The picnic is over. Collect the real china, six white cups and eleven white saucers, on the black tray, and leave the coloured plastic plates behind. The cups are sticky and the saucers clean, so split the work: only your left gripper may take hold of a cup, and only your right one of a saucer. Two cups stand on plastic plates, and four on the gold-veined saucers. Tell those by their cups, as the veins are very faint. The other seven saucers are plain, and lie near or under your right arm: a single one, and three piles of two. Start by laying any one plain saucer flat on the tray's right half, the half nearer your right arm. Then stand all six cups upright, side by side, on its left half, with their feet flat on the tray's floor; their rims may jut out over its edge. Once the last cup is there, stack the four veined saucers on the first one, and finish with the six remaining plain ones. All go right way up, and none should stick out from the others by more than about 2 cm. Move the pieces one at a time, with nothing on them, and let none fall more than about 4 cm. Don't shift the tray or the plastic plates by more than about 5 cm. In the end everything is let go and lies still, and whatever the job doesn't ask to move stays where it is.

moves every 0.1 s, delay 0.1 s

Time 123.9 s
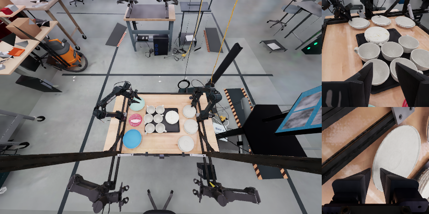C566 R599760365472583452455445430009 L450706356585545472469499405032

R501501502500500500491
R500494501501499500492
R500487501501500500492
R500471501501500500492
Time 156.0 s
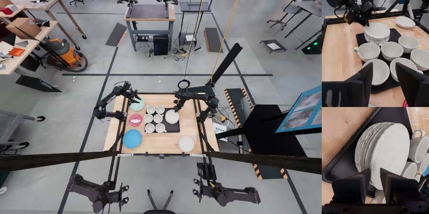C566 R545745342463581455445441441019 L450706356585545472469499405032

R508489509503500496507
R506479509500500500508
R506472507500500500505
R503480503
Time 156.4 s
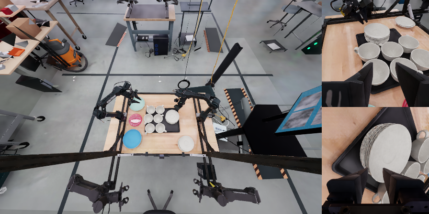C566 R547737345465583457443445439030 L450706356585545472469499405032

R501493501
hold
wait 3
R500501498
R499502491501499500500
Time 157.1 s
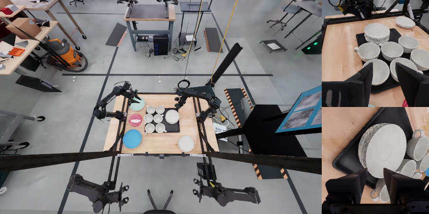C566 R547736345465583457443445439030 L450706356585545472469499405032

R498503480501498499500
R498504470502498498500
R500505463503498498500
R502506456503497499500
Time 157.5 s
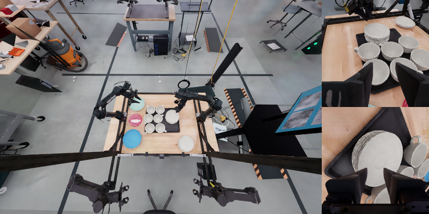C566 R547737334468585459444448436030 L450706356585545472469499405032

R505508451503496500500
R509509448503496501500
R514510446502497501500
R518510446501498502500
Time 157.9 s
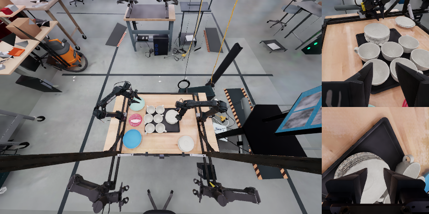C566 R550741314469587461448450431030 L450706356585545472469499405032

R523510447500497503500
R526510451498497503500
R528510455497497503500
R530511459496498503500
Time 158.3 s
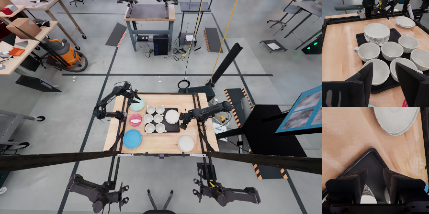C566 R560745293468585458453447429030 L450706356585545472469499405032

R531510463494498503500
R531509469493498502500
R528508475493498501500
R526508480494497501500
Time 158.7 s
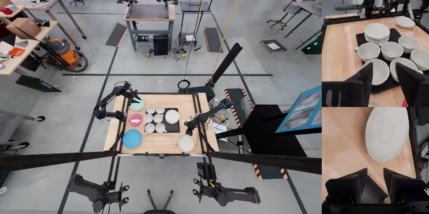C566 R573748280466580450457440433030 L450706356585545472469499405032

R521506485495498501500
R516505489496498500500
R509503494
R503501498
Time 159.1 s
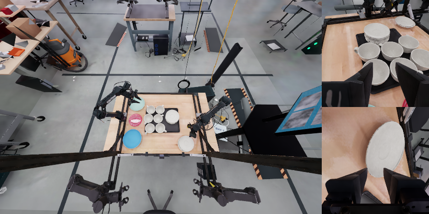C566 R579750275467577445459436435030 L450706356585545472469499405032

hold
hold
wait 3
R501508500
R500515500
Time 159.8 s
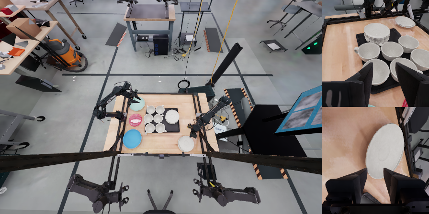C566 R579751275467577445459436435030 L450706356585545472469499405032

R500518500
R500515500
R500511499
R499508498
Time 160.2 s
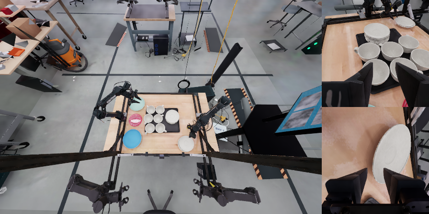C566 R579757275467577445459436435030 L450706356585545472469499405032

R497506496
R496504493
R496503493499500500491
R496502493499500500491
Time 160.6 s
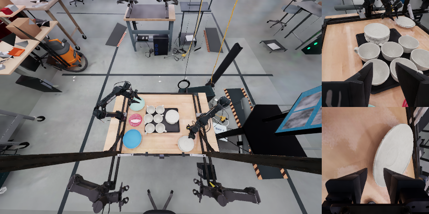C566 R578759273467576445459436435027 L450706356585545472469499405032

R499503498500500500482
R501503501500500500487
R502504503501500500484
R501502501500500500491
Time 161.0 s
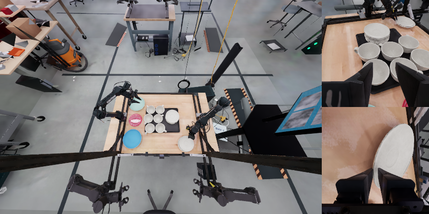C566 R578760273467576445459435436007 L450706356585545472469499405032

R500494501500500500494
R500487501500500500494
R501467502500500500495
R505454506
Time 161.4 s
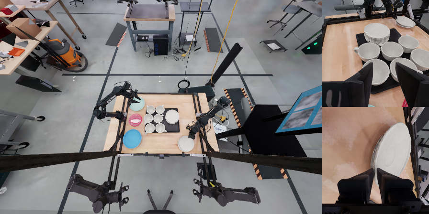C566 R577754273466576444459435436004 L450706356585545472469499405032

R505446507
R506447508
R504445507
R504446508
